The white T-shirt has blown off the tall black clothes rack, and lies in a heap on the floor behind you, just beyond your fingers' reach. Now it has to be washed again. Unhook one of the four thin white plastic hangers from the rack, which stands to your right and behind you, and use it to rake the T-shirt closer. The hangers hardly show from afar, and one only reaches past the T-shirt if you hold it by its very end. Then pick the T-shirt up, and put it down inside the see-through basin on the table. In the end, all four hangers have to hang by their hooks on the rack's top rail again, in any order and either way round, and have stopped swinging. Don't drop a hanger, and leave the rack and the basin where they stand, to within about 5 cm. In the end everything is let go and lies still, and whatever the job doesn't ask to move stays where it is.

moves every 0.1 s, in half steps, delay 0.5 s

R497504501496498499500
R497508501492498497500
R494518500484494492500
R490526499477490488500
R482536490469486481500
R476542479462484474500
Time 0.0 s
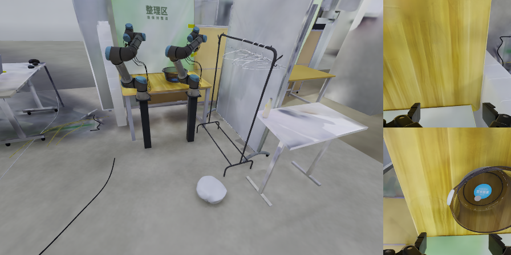C533 R505610858485587548405500470088 L333611801487588546405502470087

R470544460459482466500
R467542442458482462500
R465538418460480458500
R465532401460480456500
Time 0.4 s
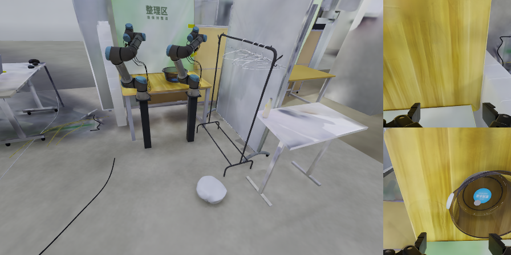C533 R504612858486590542405501468088 L333611801487588546405502470087

R467528382463478453500
R468524368464478451500
R471522358467476450500
R472522350469476451500
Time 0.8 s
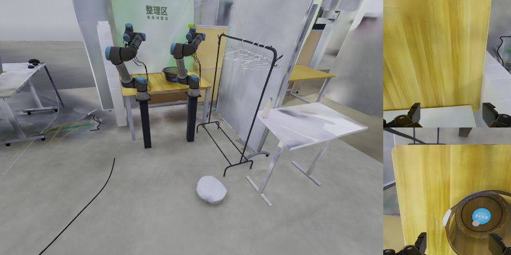C533 R501618853495596526408506460088 L333611801487588546405502470087

R476522345471474450500
R480522340473472450500
R486524336476472449500
R491524333476470449500
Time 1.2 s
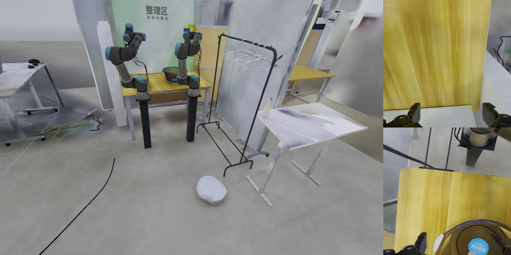C533 R497622840512599510414516451088 L333611801487588546405502470087

R496524331477468450500
R502524327478468448500
R510520326480466448500
R517518324480466448500
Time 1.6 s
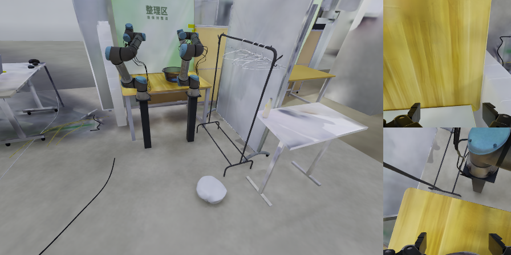C533 R493625821532595500424525440088 L333611801487588546405502470087

R526512323481464451500
R533506323483464452500
R541498324483464452500
R547490324484464454500
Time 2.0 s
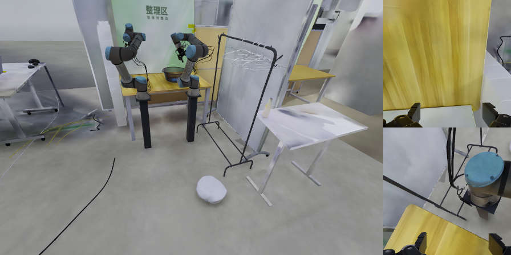C533 R492627804548587496437532429088 L333611801487588546405502470087

R555480326484464456500
R560472328486464457500
R567462333485466459500
R572454337486466461500
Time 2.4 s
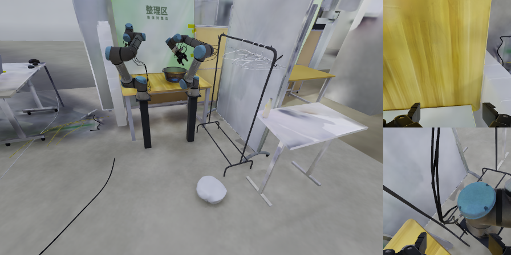C533 R494630780568574498457537417088 L333611801487588546405502470087

R580446344487468464500
R587442348487468466500
R595436355486470468500
R600432359485472469500
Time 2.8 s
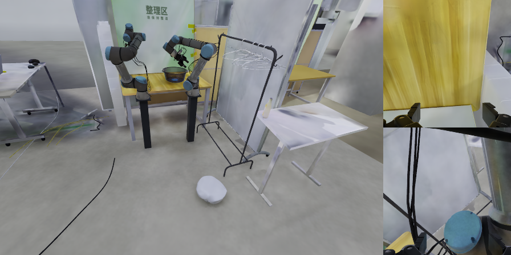C533 R500628758580560504477537410088 L333611801487588546405502470087

R607428366485472471500
R611424372484474473500
R615420377483474477500
R616418382483474477500
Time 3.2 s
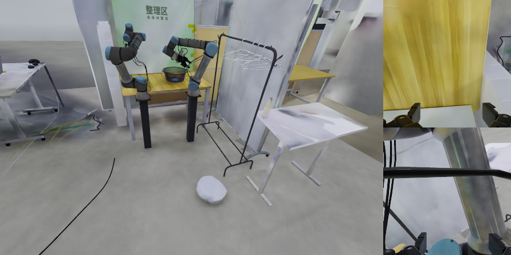C533 R508622739587548513496533406088 L333611801487588546405502470087

R618414387481476481500
R619410389483476481500
R621408392483478483500
R622406394483480483500
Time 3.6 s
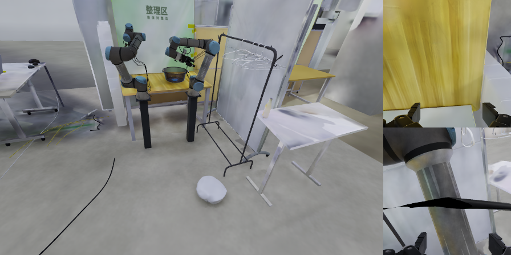C533 R521614723590538520510527404088 L333611801487588546405502470087

R624406400480480484500
R626406402480482484500
R618414412481484487500
R608422421483486488500
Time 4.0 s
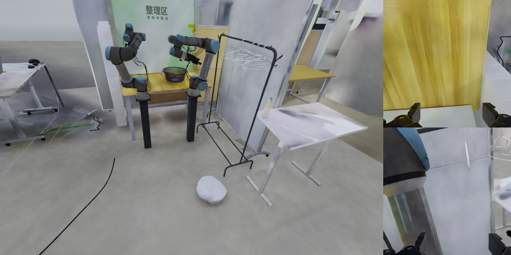C533 R534604709591532527522518404088 L333611801487588546405502470087

R588438438486488491500
R570452452490490492500
R547468468493494495500
R528480480495496496500
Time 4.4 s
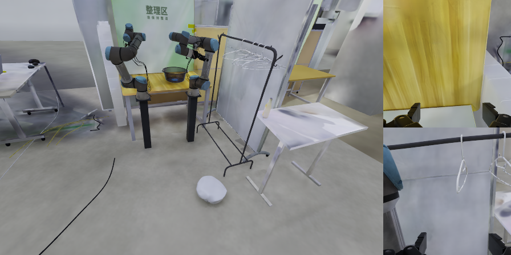C533 R549593696590528532531509405088 L333611801487588546405502470087

R517490489
R508494494
R503498497
hold
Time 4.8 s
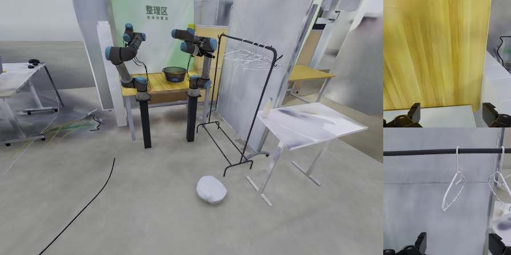C533 R560585688590526535536502407088 L333611801487588546405502470087

hold
hold
hold
R509504510501506496460
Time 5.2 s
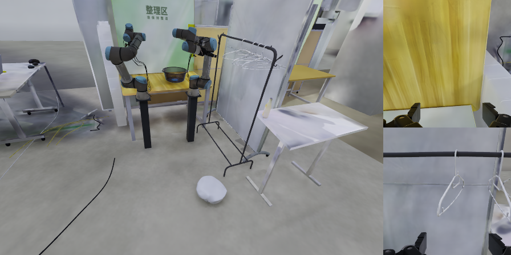C533 R562583686590526536537500407088 L333611801487588546405502470087

R520508522503510492460
R539516541505520485460
R554522557505528479490
R567528570507534473460
R577532578509538469472
R580532579509540469486
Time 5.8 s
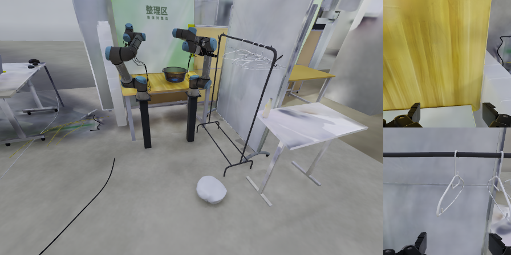C533 R563583686590526536537500407088 L333611801487588546405502470087

R583532578507540468488
R581528565507534475486
R579522551505526480492
R579516534503516486493
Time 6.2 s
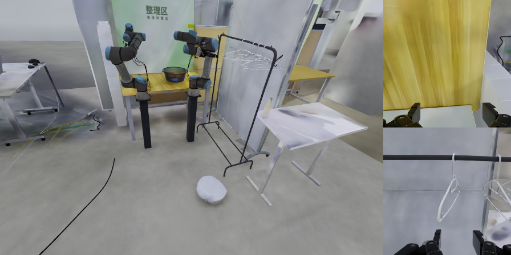C533 R569585693595517527528499404048 L333611801487588546405502470087

R579510523503510492493
R575506516501504496500
R573504511
R554502508500502500471
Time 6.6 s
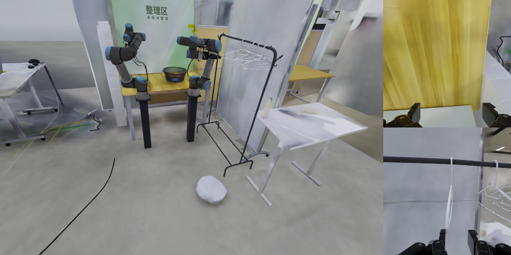C533 R577588701599506514514499401035 L333611801487588546405502470087

R537502504500500500471
R520502503500500500471
R510502501
R504502501500500500481
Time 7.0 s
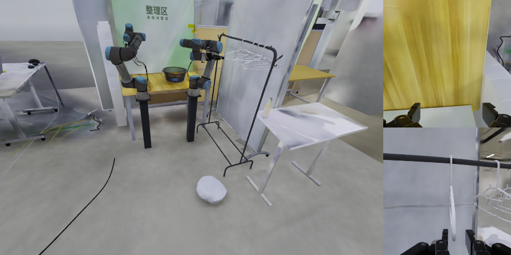C533 R588590705600500507507500400029 L333611801487588546405502470087

R502502501500500500495
R502502501500500500495
R500500500500500500495
hold
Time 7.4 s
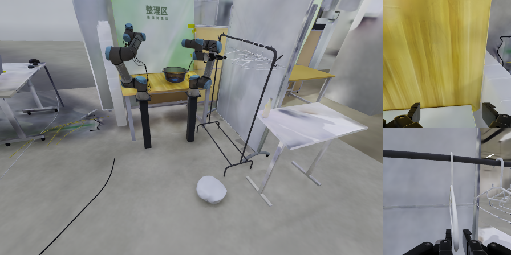C533 R593590706600500506506500400013 L333611801487588546405502470087

hold
R500484500
R500466500
R496448501
R494434500
R466440499
R442452497
R417468494
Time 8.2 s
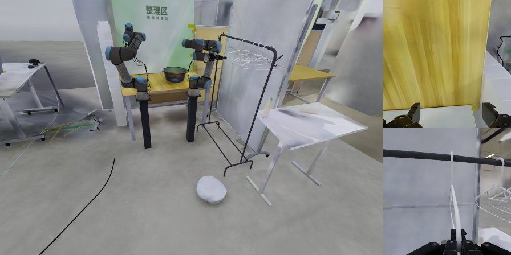C533 R593590706600500507507500400006 L333611801487588546405502470087

R398480494
R392488494500496500495
R389492495499492502495
R390510482494478506495
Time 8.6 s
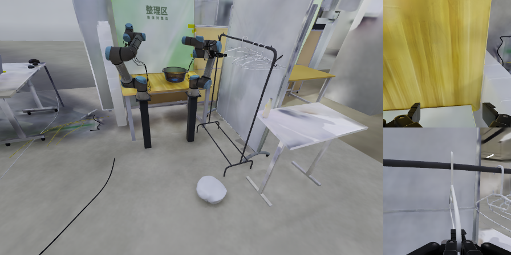C533 R592583706600500507507500400006 L333611801487588546405502470087

R391526472489464513495
R399566437484460520495
R408600406481458525495
R428630379477464528495
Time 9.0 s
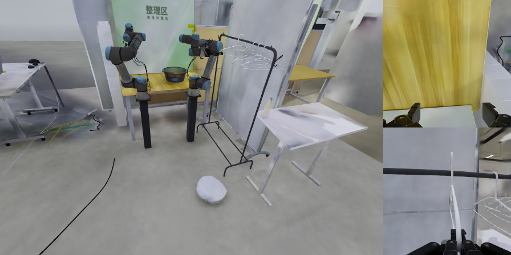C533 R581580705600500507507500400006 L333611801487588546405502470087

R444648359476470527495
R458660349474476527495
R467664342474482527495
R474666340474484527495
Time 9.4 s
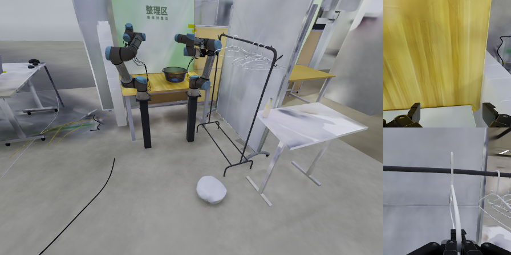C533 R570582703599504516516497401006 L333611801487588546405502470087

R478668340474486527495
R481668338476486527495
R484668340476488527495
R487670338474490527495
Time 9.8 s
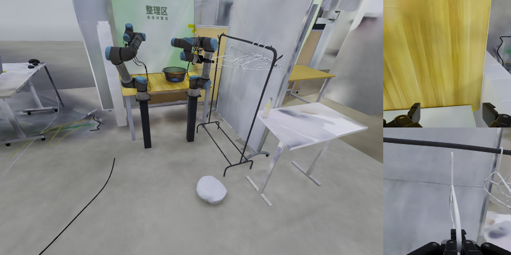C533 R561600686593519530533490406006 L333611801487588546405502470087

R491670338474490525495
R495670339474492525495
R500670339474492525495
R503670340473492522495
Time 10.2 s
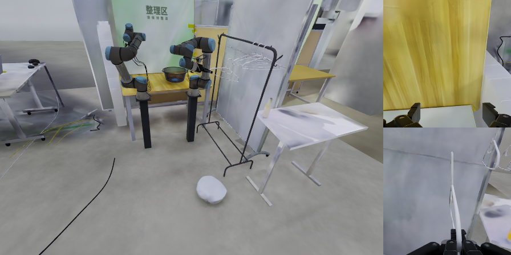C533 R557620667588533533540484410006 L333611801487588546405502470087

R506670339473494522495
R510670340473494522495
R513672341471496522495
R517672343471496522495
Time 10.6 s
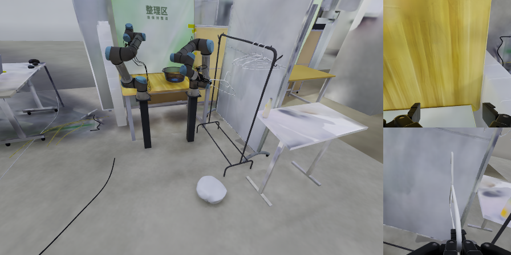C533 R556641648583545533546479413006 L333611801487588546405502470087

R521674344472498520495
R525674345470498519495
R527674346470498519495
R528674347470500519495
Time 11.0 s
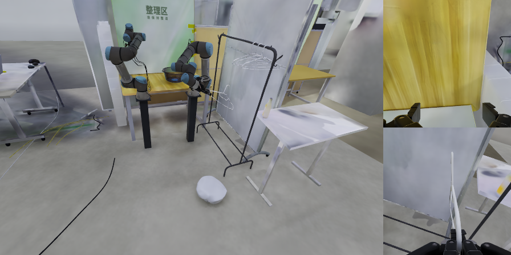C533 R557661629577557529550474417006 L333611801487588546405502470087

R530676347468500518495
R530676349467502520495
R532678350466502520495
R531678352466504520495
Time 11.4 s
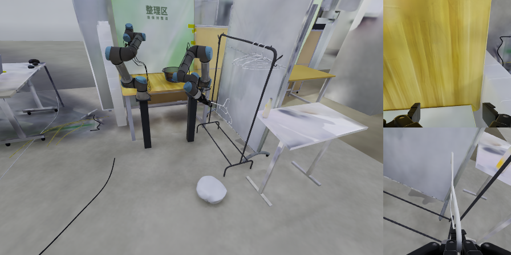C533 R559682610571566523554469422006 L333611801487588546405502470087

R533680353464504519495
R532682354462504518495
R531682356461506520495
R533684359459506520495
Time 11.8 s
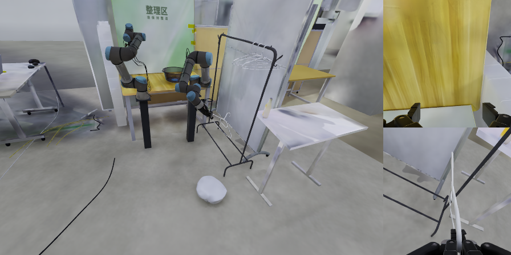C533 R562703592566574514556463426006 L333611801487588546405502470087

R534686361457508519495
R534684368455508518495
R532682373453510519495
R528664389456510516495
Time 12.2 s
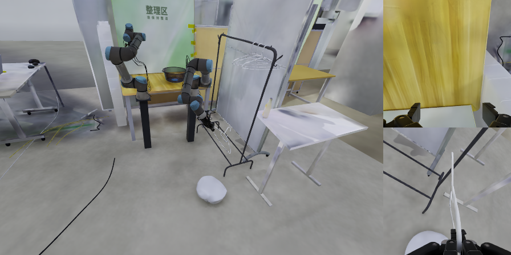C533 R566724574560580501559457431006 L333611801487588546405502470087

R526648403459510515495
R520616424468508512495
R515592444473506510495
R511560463483504507495
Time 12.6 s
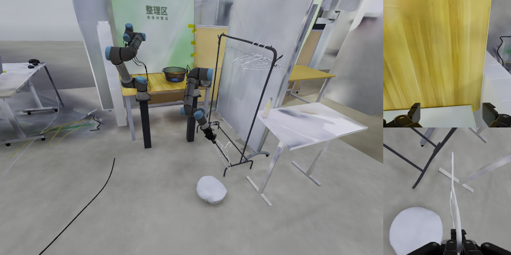C533 R570746557553584485561450438006 L333611801487588546405502470087

R507538479490502505495
R504520489495502502495
R502510494
R501506498
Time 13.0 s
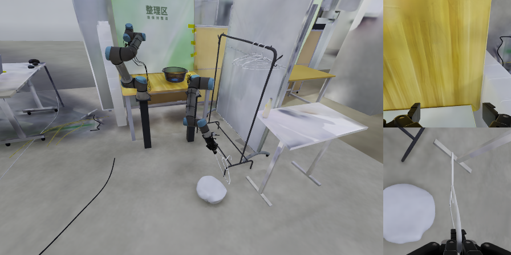C533 R573764545546583469562444445006 L333611801487588546405502470087

R501504498
hold
hold
hold
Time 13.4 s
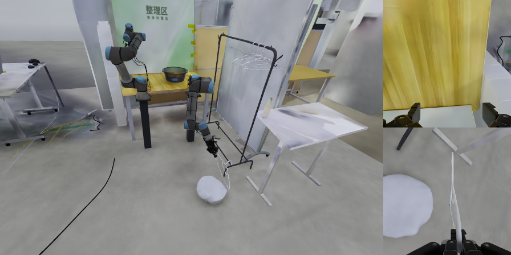C533 R574770541544582463562443447006 L333611801487588546405502470087

hold
hold
R506512489501500503495
R512526477503500503495
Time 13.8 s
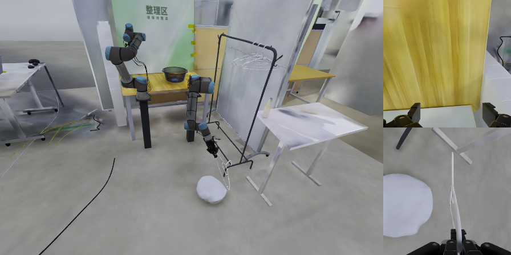C533 R574770541544582463562443447006 L333611801487588546405502470087

R526552456507502509495
R536572439509502512495
R546590425512504515495
R548604417514504515495
R535610436509504510495
R520614460504502506495
R500616489500502500495
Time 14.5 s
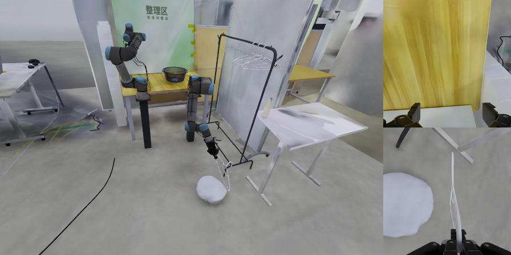C533 R575773538542583464563444446006 L333611801487588546405502470087

R487616508497500497495
R476616521494500494495
R468614525493500491495
R450592540499500497495
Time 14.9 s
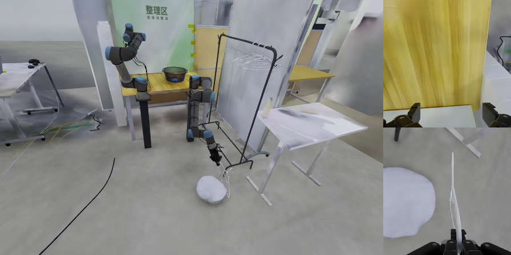C533 R580785529537587467565450443006 L333611801487588546405502470087

R437572552505500504495
R421544568507500509495
R408522580509500510495
R399502583506500508495
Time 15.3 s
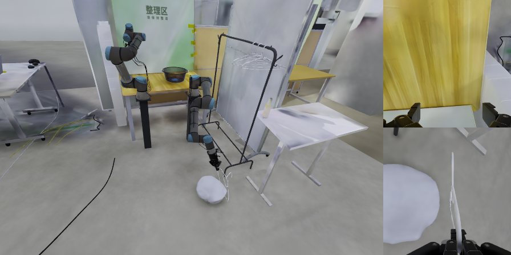C533 R580799529538586466565450443006 L333611801487588546405502470087

R394498590
R393496592
R391494593
R393494594
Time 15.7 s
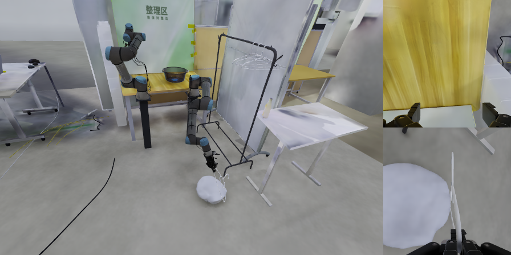C533 R574809535537587467565450442006 L333611801487588546405502470087

R393494594
R393494594
R393494594
R393494592
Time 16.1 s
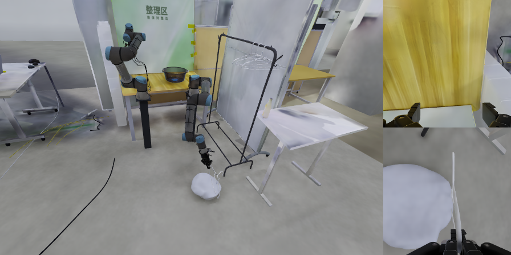C533 R563810544535588469566453441006 L333611801487588546405502470087

R393494592
R393494592
R393494592
R392494591
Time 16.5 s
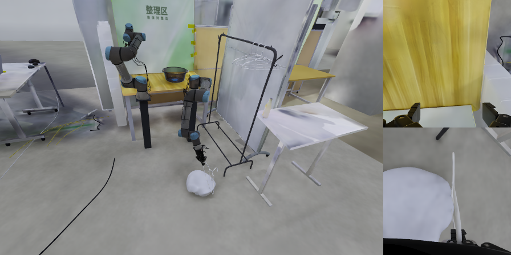C533 R549810557535589469566454441006 L333611801487588546405502470087

R392494591
R392494591
R393494594
R393494594
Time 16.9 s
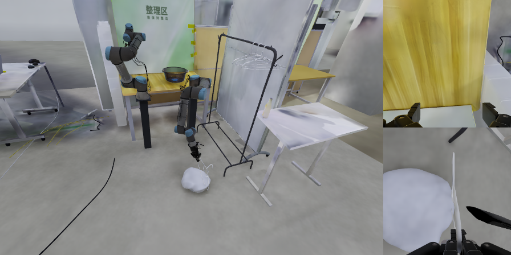C533 R536810568535589469566454441006 L333611801487588546405502470087

R393494594
R393496592
R393496592
R393496592
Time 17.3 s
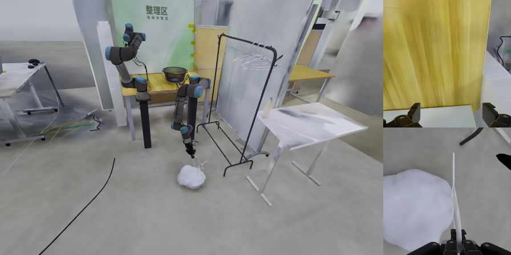C533 R523810579535589469566454441006 L333611801487588546405502470087

R393496592
R393496594
R393494594
R393494594
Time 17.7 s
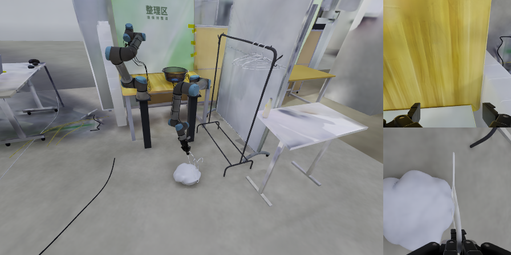C533 R511810590535589469566454441006 L333611801487588546405502470087

R393494592
R393496592
R393496592
R411468579
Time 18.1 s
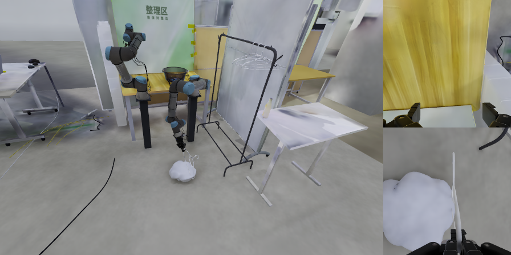C533 R498810601535589469566454441006 L333611801487588546405502470087

R427440563
R460398537
R485366512
R506344494
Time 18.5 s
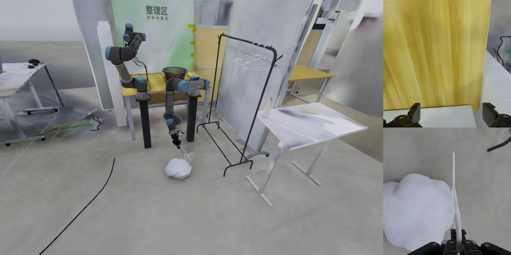C533 R485810612535589469566454441006 L333611801487588546405502470087

R519332483
R527332478
R529336476
R526362480
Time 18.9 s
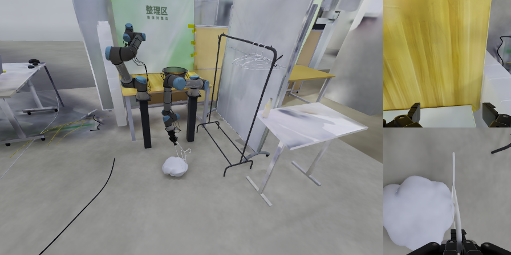C533 R477804620535589469566454441006 L333611801487588546405502470087

R523384483
R517420489
R511450493
R508472496
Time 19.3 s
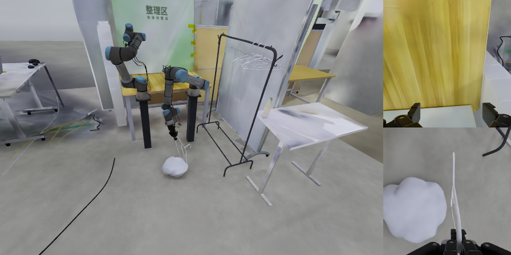C533 R478785619535589469566454441006 L333611801487588546405502470087

R504484499
R503492499
R502494501
hold
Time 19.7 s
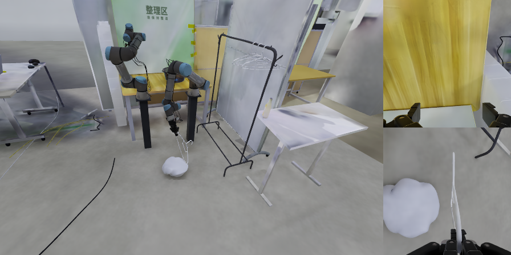C533 R480771617535589469566454441006 L333611801487588546405502470087

hold
hold
hold
hold
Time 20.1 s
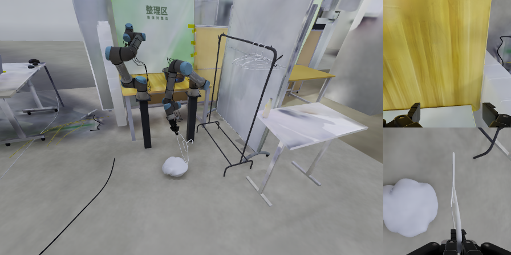C533 R481768616535589469566454441006 L333611801487588546405502470087

hold
R505488504503500497495
R511472510507500492495
R524442521514500486495
R537414532520498479495
R554378546528498474495
R565350557532498469495
R576328567537498466495
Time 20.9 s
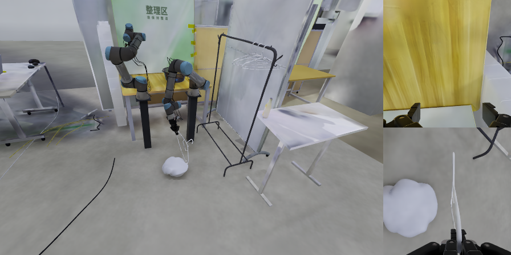C533 R481767616535588469566453441006 L333611801487588546405502470087

R582314575538498465495
R586306581539498463495
R587302584539498463495
R587298586538498465495
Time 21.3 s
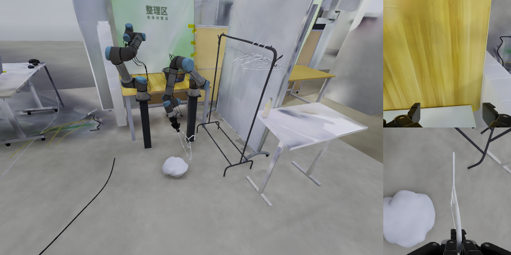C533 R485758620542588476563453438006 L333611801487588546405502470087

R587298586535498466495
R586298587535498468495
R585298589535500468495
R585298589534500470495
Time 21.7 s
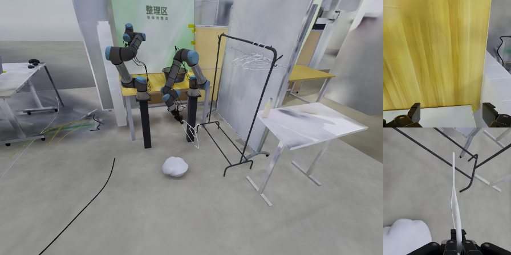C533 R494737628555583490556455431006 L333611801487588546405502470087

R585298589532500469495
R586300592531500471495
R586300592531502471495
R586300594531502473495
